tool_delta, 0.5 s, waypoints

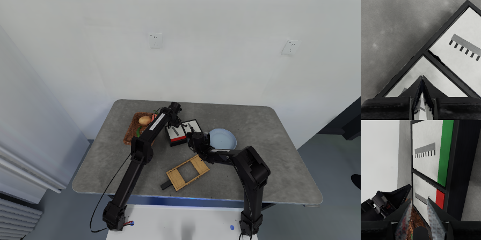R 74 756 558, -30 45 84, 15 90 -42, 21. L 2 782 662, 23 88 41, 88 -1 -47, 0. Camera 851, 2 74 67, 100 -3 0

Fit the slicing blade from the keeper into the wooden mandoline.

R443495503496500501501 L488496526503499497500
